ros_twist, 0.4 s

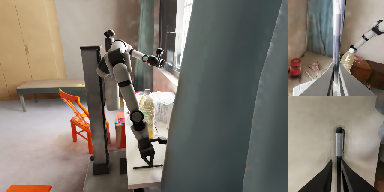R 171 -580 20, 24 -23 -94, -1 -97 23, 15. L 336 14 402, 1 -100 5, -97 0 26, 7. Camera 46 -1248 614, 13 93 -34, 99 -14 0

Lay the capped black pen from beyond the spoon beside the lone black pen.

right_twist: {linear: {x: -0.013, y: 0.048, z: 0.156}, angular: {x: 0.21, y: 0.14, z: 0.03}}
right_gripper: {position: 0.015}
left_twist: {linear: {x: 0.000, y: 0.000, z: 0.000}, angular: {x: 0.00, y: 0.00, z: 0.00}}
left_gripper: {position: 0.000}
